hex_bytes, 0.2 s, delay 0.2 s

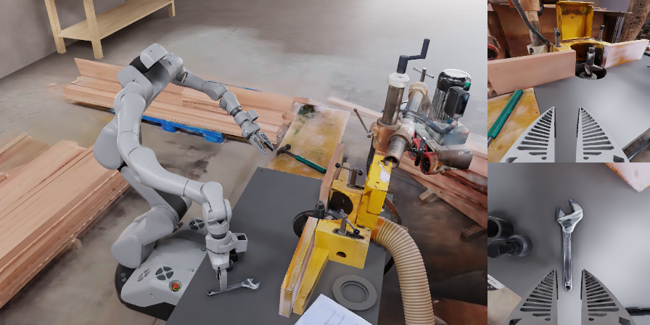R -81 1231 1036, 0 100 0, 30 0 -95, 44. L 120 1147 1784, 60 50 -62, -72 0 -69, 41. Camera 1288, 0 56 83, 100 0 0

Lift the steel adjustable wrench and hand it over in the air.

8197E389C7F78078009EE800800800800800800A5C
